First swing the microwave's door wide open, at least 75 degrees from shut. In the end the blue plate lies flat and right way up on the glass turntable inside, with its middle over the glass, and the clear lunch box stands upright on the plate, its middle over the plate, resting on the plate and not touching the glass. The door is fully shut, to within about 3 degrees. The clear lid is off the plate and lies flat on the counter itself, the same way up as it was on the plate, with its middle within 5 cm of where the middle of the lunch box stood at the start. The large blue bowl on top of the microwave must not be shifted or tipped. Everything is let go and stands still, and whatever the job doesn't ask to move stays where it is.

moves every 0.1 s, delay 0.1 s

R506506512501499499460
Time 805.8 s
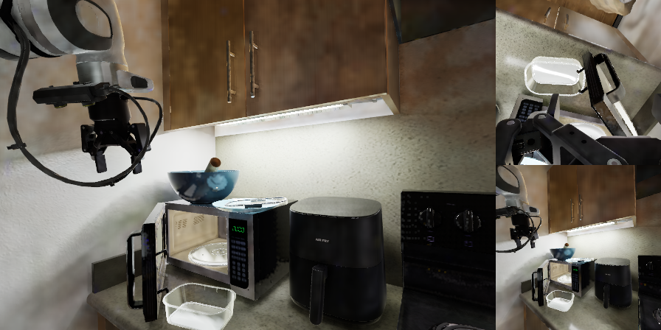C500 R430504379502598521404496529090e416439247

R513512525502498499460
R519517536502496498460
R518515530501497498467
R522516534501496498476
R523513538502496498485
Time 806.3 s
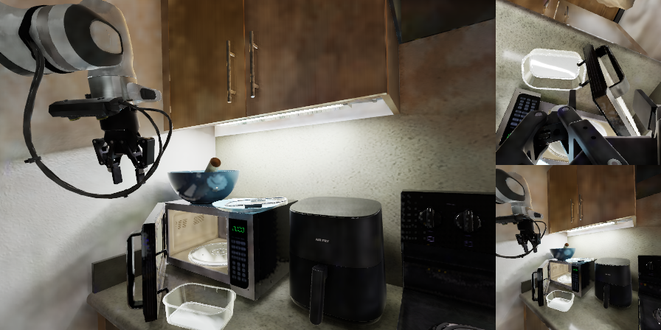C500 R432509386503597522404496527055e417437252

R526513543503495498495
R521509534502496498500
R522510536502496498500
R523511539502496497500
R525512544503495497500
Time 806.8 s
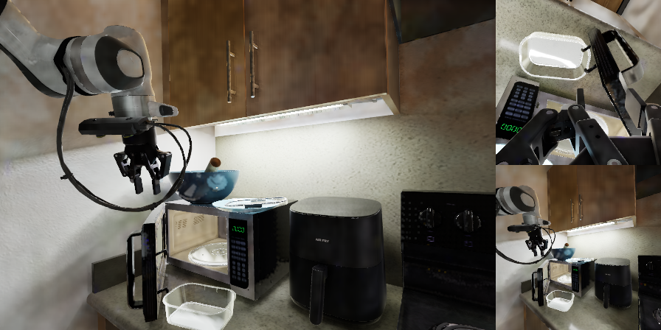C500 R438515397503597525403497524045e421434263

R521509535502496498500
R522511537502496498500
R524511539503496497500
R526513544503495497500
R521510535502496498500
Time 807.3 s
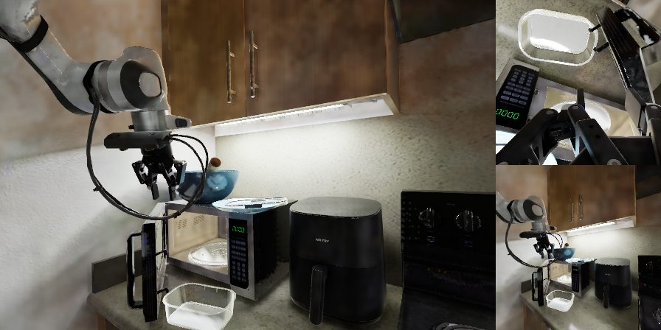C500 R445520409504596528402498520045e424433275

R520517534502496498500
R520522533502496498500
R520526533502496497500
R517535525502497498500
R513541518501498498500
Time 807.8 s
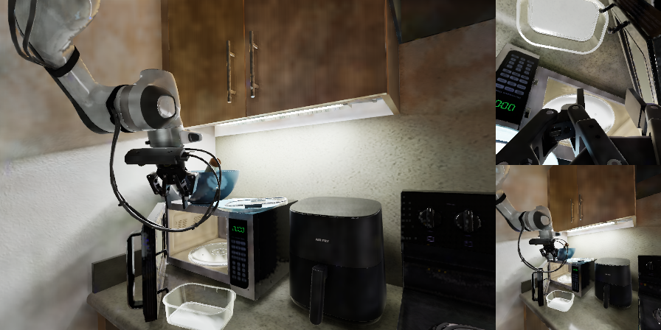C500 R450529419504595530401499517045e428433287

R509539511
R501534505
R493528500
R486516496
R480508494
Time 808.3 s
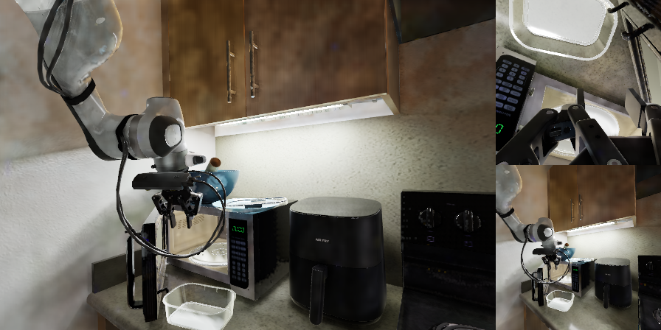C500 R450543422504596529401499515045e431435295

R476501493
R474497491
R468495487
R461495483
R466495484
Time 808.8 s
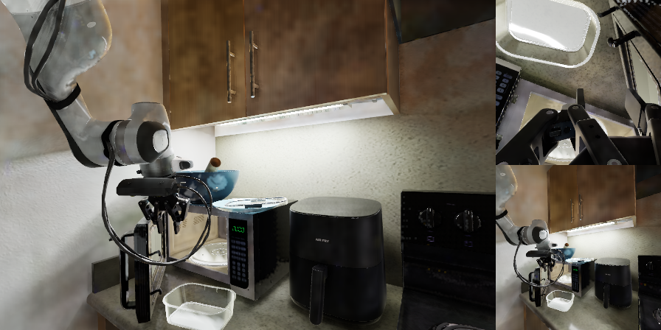C500 R441545420503596529401499514045e429435295

R464494485
R463494486
R459494486
R470495489
R468495490
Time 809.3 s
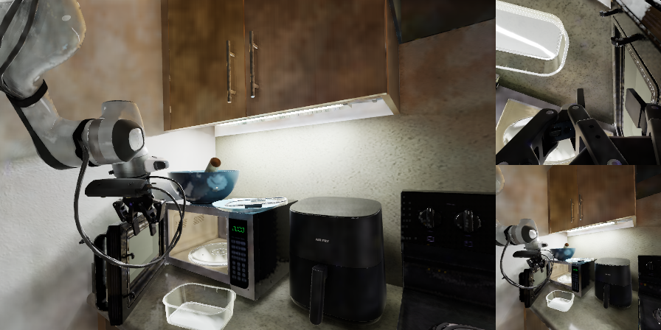C500 R424545416503596529401499514045e426434291

R466496492
R460496493
R470496494
R468496497
R466496499
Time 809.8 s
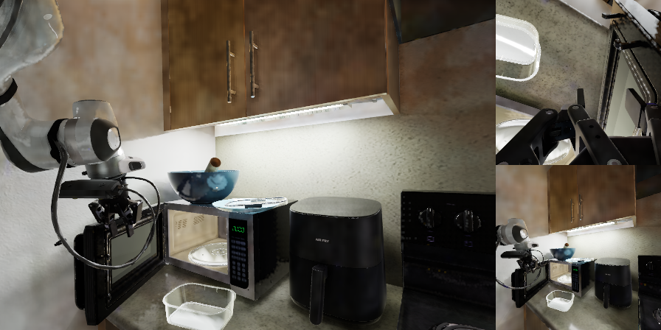C500 R410545415503595530401499514045e424434290

R460495502
R468495503
R470496506
R474498508
R475498509
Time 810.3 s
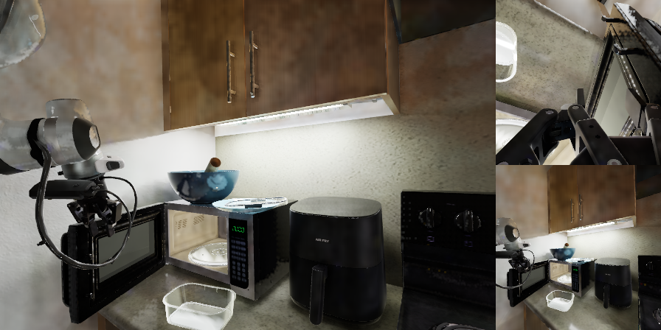C500 R399544415504595531401499514045e423434291

R476499509
R481498508
R485498508
R488498507
R489498507
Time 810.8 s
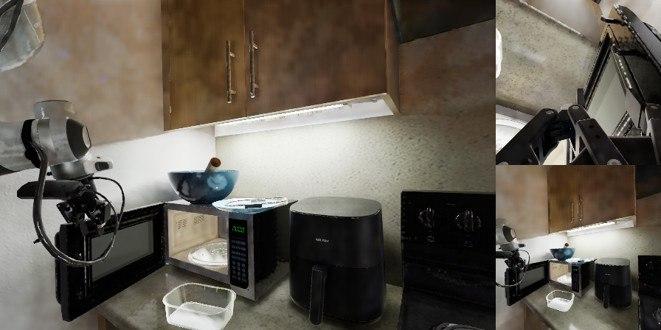C500 R391545416504595531401499514045e422435294

R489498506
R490497506
R490497505
R491497505
R494497504
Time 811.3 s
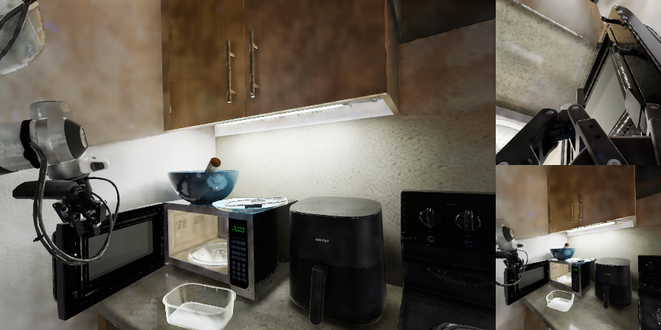C500 R387545418504595531401499514045e422435296

R497498503
R499498503
R500498503
R500497503
R499497502
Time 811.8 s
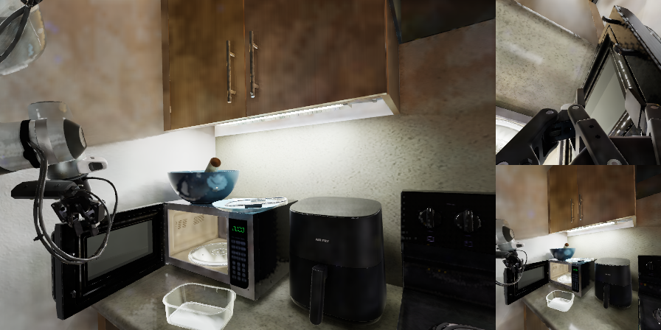C500 R386544418504595531401500515045e422436297

R499498501
hold
hold
hold
hold
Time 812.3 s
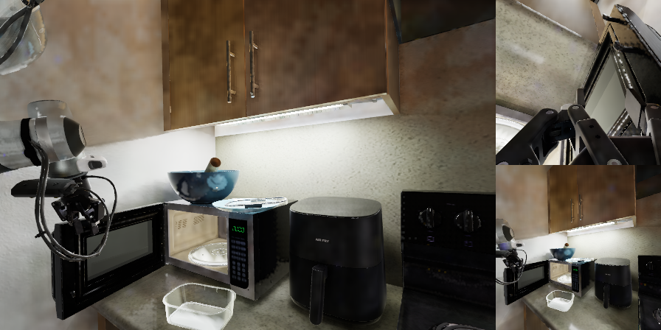C500 R386544419505595530401500515045e422436297

R510504498500508501500
R520507497500516501500
R529511496499522501500
R536513495499525502500
R538514494499526502500
R539514493500526502500
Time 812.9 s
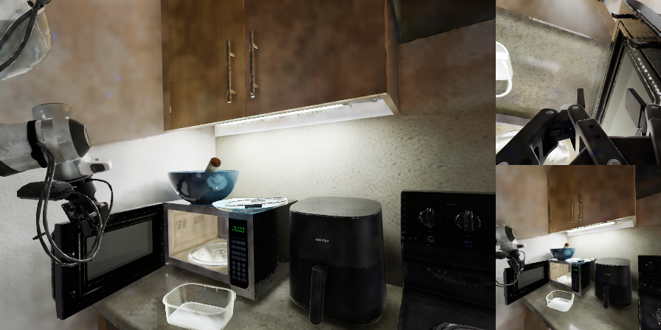C500 R394547418510596527408499539045e423436298

R538514491500526502500
R537514491499527502500
R537514490499527502500
R537513491499527502500
R536514491499527502500
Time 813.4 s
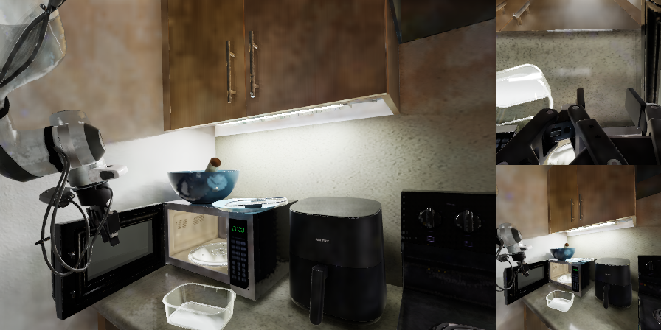C500 R405551416516596522424498565045e424436299

R536514491499527502500
R536514491499527502500
R536514491499527502500
R536514492500527502500
R535514492500526502500
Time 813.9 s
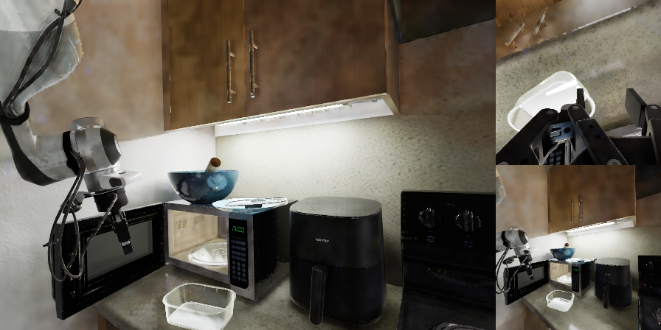C500 R417556414520597514451497587045e426437301

R535514493499526502500
R535514492499527503500
R534513493499527503500
R533513494499527503500
R532513495499527504500
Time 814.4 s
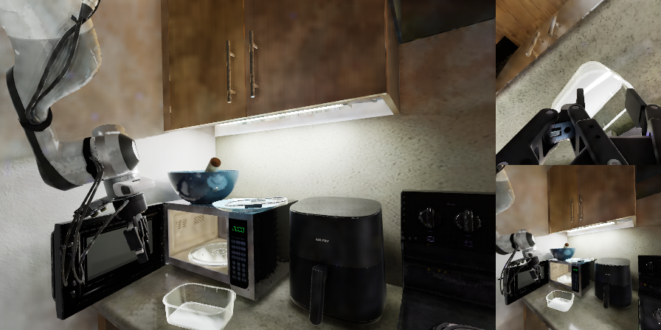C500 R430560411522597506483498598045e429438304

R531513495499527504500
R529512495499526504500
R525511496499524504500
R520509497499520504500
R512507498499514504500
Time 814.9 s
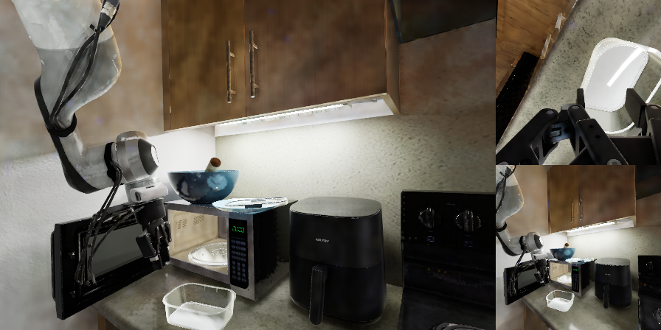C500 R443565409521598498517498599045e432439307

R509505498499511504500
R508505498500510504500
R508504497500510503500
R509504497500510503500
R509504497499510503500
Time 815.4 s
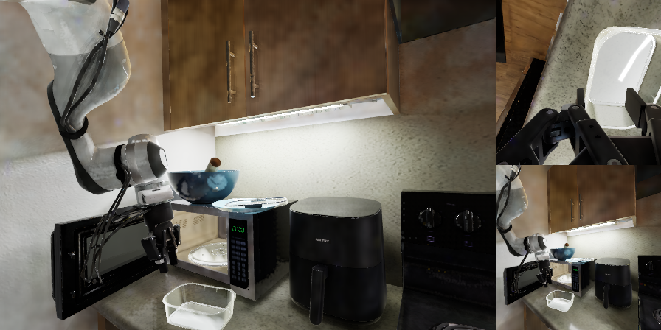C500 R447566408520598495528499596045e433440309

R509504497499509503500
R507504498500508503500
R504503499500506503500
R502502499500504503500
R500501499500502503500
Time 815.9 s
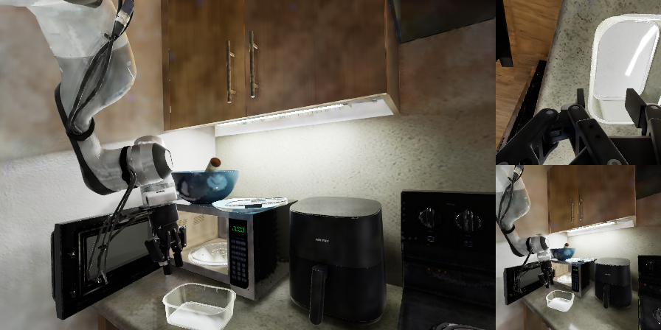C500 R449567408519598494536499593045e434441310

R500501499500502503500
R500501499500502503500
hold
hold
hold
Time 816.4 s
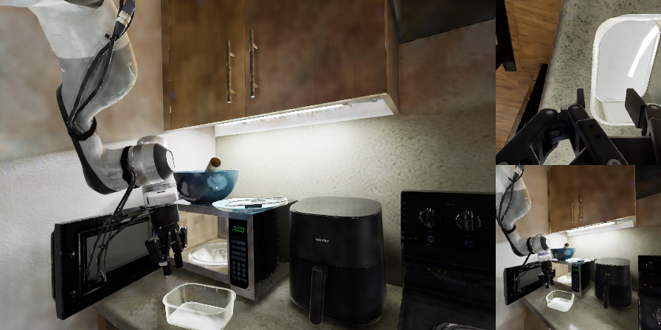C500 R449568408517598493538500592045e434441310

hold
hold
hold
hold
R501515500
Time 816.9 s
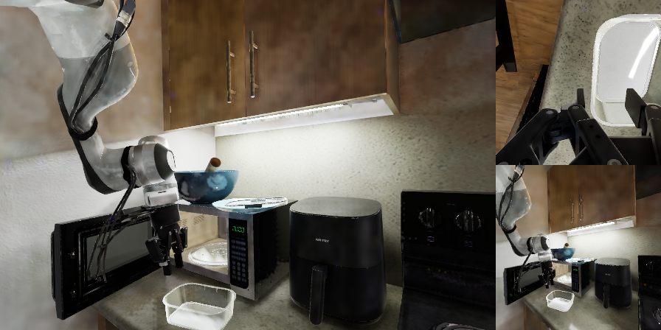C500 R449568408516598493537500593045e435441311

R503529499
R504536499
R505544499
R506545498
R505542498
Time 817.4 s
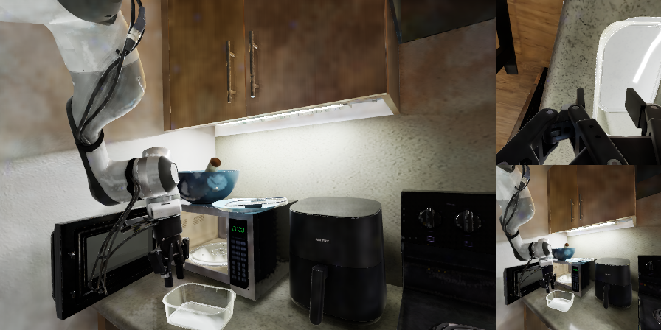C500 R450577407514599492537502593045e436444315

R504536498
R503530498502501498500
R502523498502501498500
R502518499502501498500
R501512499502501497500
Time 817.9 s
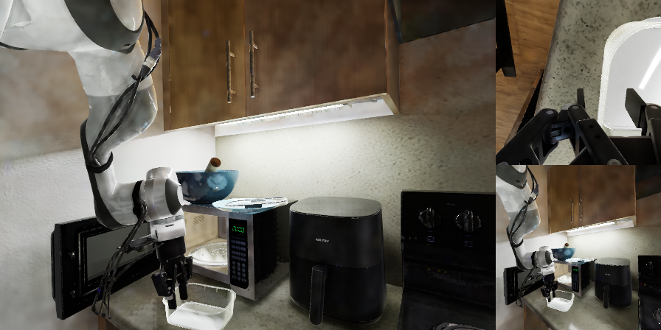C500 R452589407514599491537503593045e439448322

R500510500502501497500
R500509500503501497500
R499510500503501498500
R500511500502501498500
R499511499502501498500
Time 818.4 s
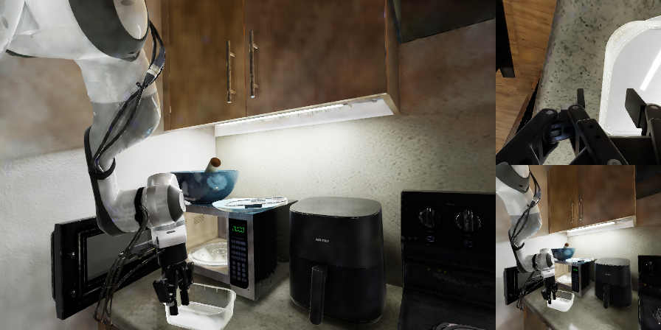C500 R453593406514599492537503593045e440450324

R499508499502501498500
R499505500502501497500
R498503501502501497500
R498501501502501497500
R498501501502500498500
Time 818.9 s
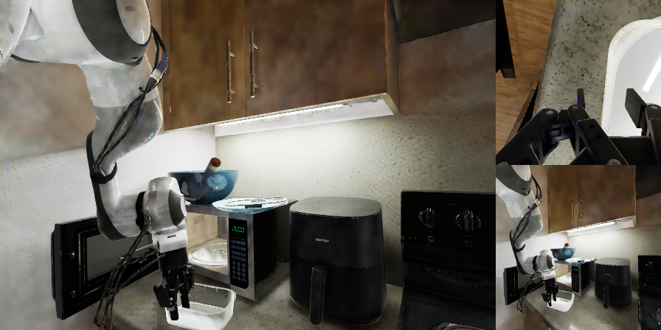C500 R453595406514599491537503593045e440451325

R498501501502500498500
R498501500
R498501499
R499501498
R500500498
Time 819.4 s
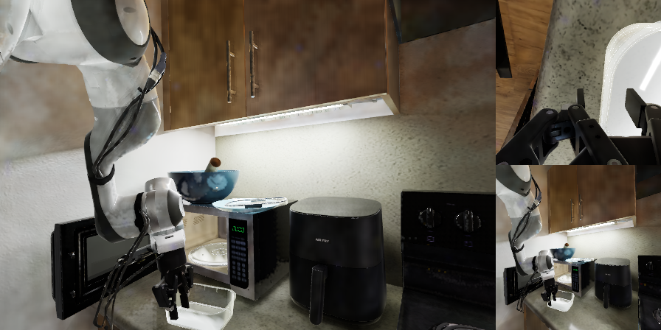C500 R452596407516599493537501593045e439451325

hold
hold
hold
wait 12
R500500499500500500460
R500500500500500500460
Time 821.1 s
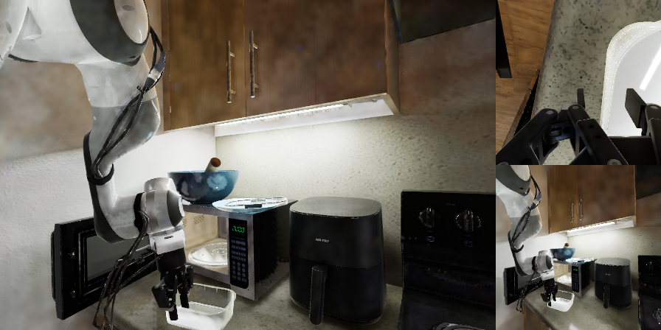C500 R453595406516598493538501593043e439450325

R500500500500500500460
R500500500500500500467
R500500500500500500476
R500500500500500500485
R500501500500500500490
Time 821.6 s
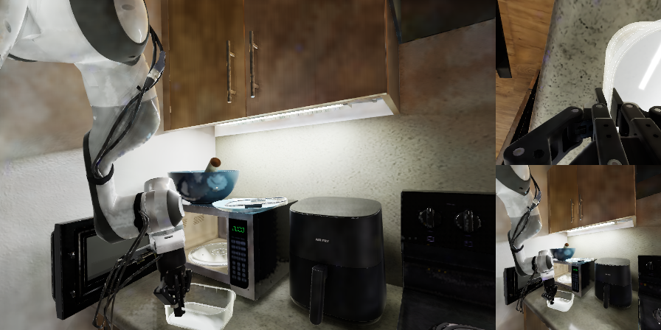C500 R453595406516599493538500593010e439450325

R500501499500500500490
R500501499500500500490
R500501499
R500501499
R500501499
R500501499
R500501500
R500501500
R496492499
R492483498
R488475497
R486466497
R488470497
R492477497
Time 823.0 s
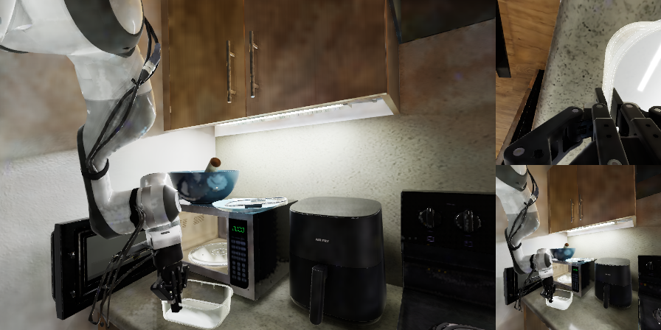C500 R450590406516599494537499593010e438448322

R494485497
R496492498
R496494499
R496494501
R497495502
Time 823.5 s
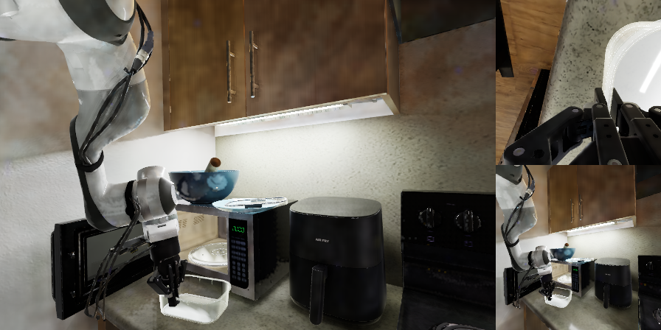C500 R449587405516599493538500592010e437446319

R498496503
R500498503
R501499503
R501501503
R501501502
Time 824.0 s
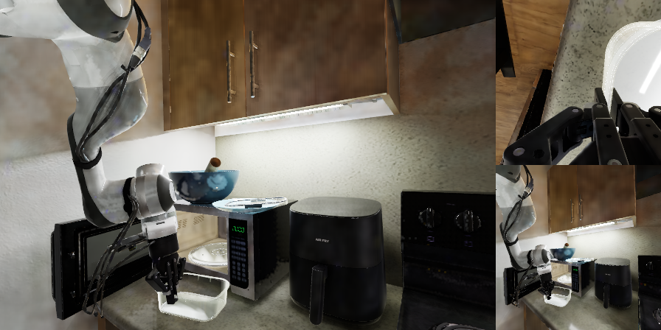C500 R449586405516599493538500593010e437446319

R501502502
R501502501
R501502501
R501502501
R501502501
R501502501
R501502501
R501502501
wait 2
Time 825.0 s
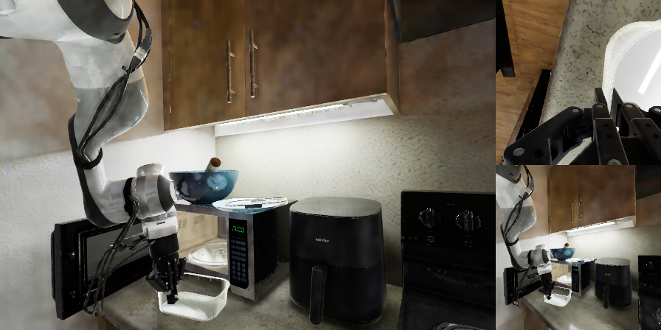C500 R449586405516599493538500593010e437446319

hold
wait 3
R495500502500493500490
R490500505500485500490
R485500508500479500490
R481499510501476500490
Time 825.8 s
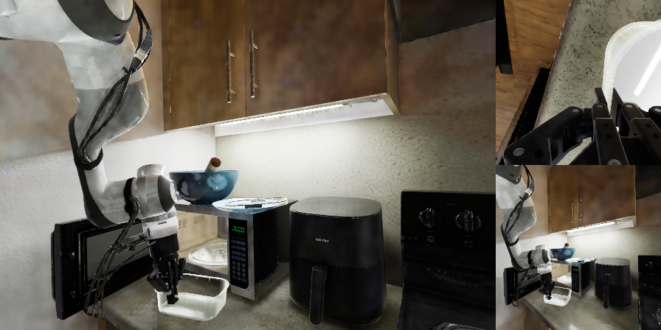C500 R448586406516599493528502596010e436446319

R480500512502474499490
R480500513502473499490
R480501512502473499490
R480502512502473500490
R481502512502473500490
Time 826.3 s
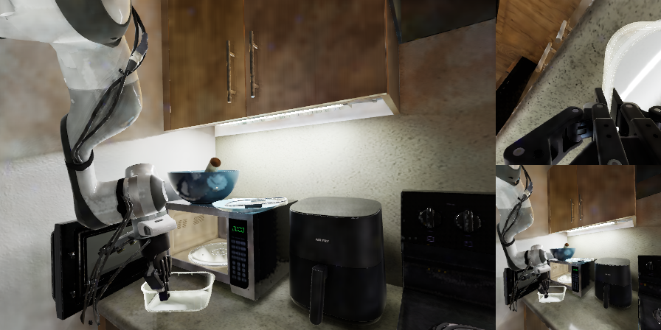C500 R441586410517598499496502600010e435446320

R481502512502473500490
R481503514502474500490
R480503516502474500490
R480504519502473500490
R480504520502473500490
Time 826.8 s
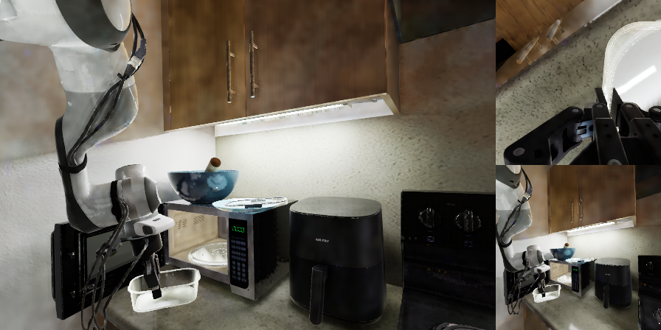C500 R435586413517599504468502595010e435447321

R480505521502473501490
R481505521502473501490
R483510519502477501490
R487513517502481501490
R489515514502485501490
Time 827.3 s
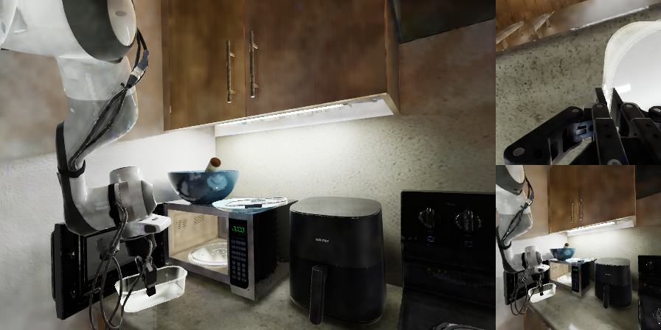C500 R429588419514599509439502579010e435449324

R491513511502489501490
R493511509502493501490
R495510507503496501490
R495510506503497501490
R496510505503498501490
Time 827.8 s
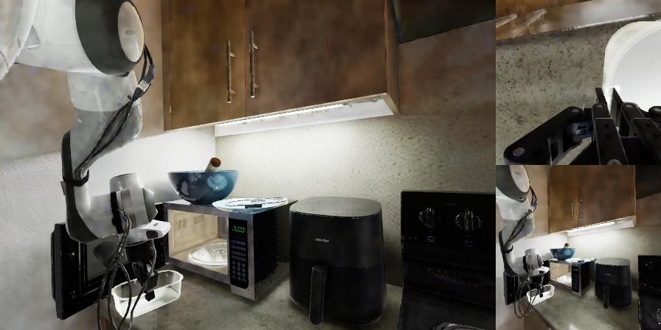C500 R427592421513599509432502573010e436452328

R497510504
R498507504
R499505504
R499503503
R498503503
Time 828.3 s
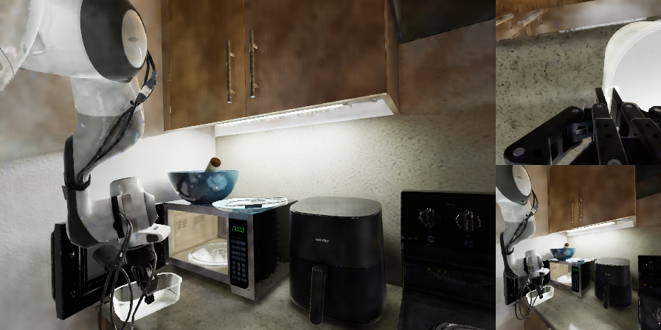C500 R427594421513599510431502573010e437453329

R498503503
R498503503
R498502502
hold
hold
hold
